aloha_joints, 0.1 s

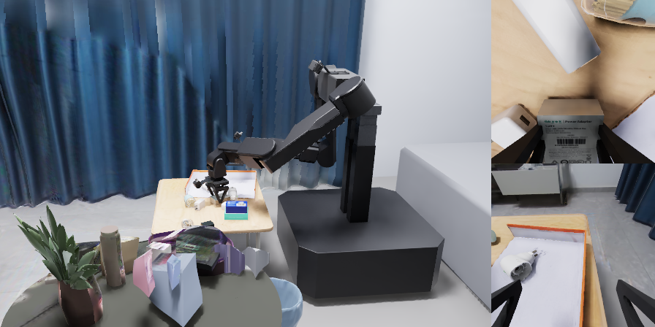R joints 5 4 -2 -105 -6 0 33, 435 -232 107, 92 0 -39, -2 -100 -3, 99. L joints 54 1 -72 52 79 73 -61, 498 17 23, -2 0 -100, 41 -91 -1, 47. Camera 575 1781 824, -10 -93 -34, -99 11 0
[0.934, 0.014, -1.252, 0.904, 1.381, 1.268, -1.068, 0.47, 0.091, 0.065, -0.038, -1.831, -0.099, 0.004, 0.570, 0.99]

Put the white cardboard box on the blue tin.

[1.011, -0.044, -1.309, 1.039, 1.377, 1.322, -1.148, 0.42, 0.091, 0.065, -0.038, -1.831, -0.099, 0.004, 0.570, 0.99]
